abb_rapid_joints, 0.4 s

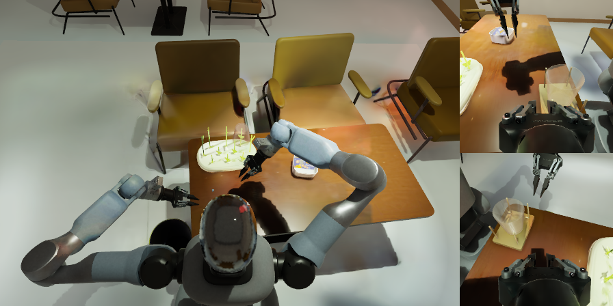R joints -107 -53 71 94 70 2 -66, 408 -62 178, -24 52 -82, 91 42 0, 20. L joints 111 -1 -74 -122 -55 15 56, 313 136 129, 4 -80 -60, -100 -6 1, 22. Camera -174 7 1234, 56 -1 -83, 0 -100 1
T_ROB_R: MoveAbsJ [-106.6,-53.3,70.6,94.0,70.0,2.0,-65.8], vmax, fine, tool0;
T_ROB_R: g_MoveTo 20.5;
T_ROB_L: MoveAbsJ [110.7,-0.9,-73.6,-122.3,-54.6,14.6,56.2], vmax, fine, tool0;
T_ROB_L: g_MoveTo 21.7;

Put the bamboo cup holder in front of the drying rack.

T_ROB_R: MoveAbsJ [-105.2,-52.7,70.3,97.9,68.9,1.5,-64.0], vmax, fine, tool0;
T_ROB_R: g_MoveTo 22.1;
T_ROB_L: MoveAbsJ [110.4,-2.8,-74.4,-121.9,-52.2,12.6,62.3], vmax, fine, tool0;
T_ROB_L: g_MoveTo 22.0;
